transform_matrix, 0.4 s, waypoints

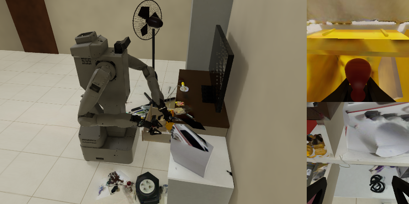R 448 -257 536, 94 -2 -35, -2 -100 1, 89. L 535 43 374, 53 -11 -84, 12 99 -5, 23. Camera 520 -1475 1641, -9 82 -56, 99 11 0
right matrix: 0.347 -0.020 0.938 0.448 0.004 -1.000 -0.023 -0.257 0.938 0.012 -0.347 0.536; gripper: 0.089
left matrix: -0.843 0.118 0.525 0.535 0.072 0.992 -0.107 0.043 -0.533 -0.053 -0.844 0.374; gripper: 0.023

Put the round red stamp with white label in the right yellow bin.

left matrix: -0.835 0.123 0.536 0.549 0.074 0.991 -0.113 0.033 -0.545 -0.055 -0.837 0.348; gripper: 0.000
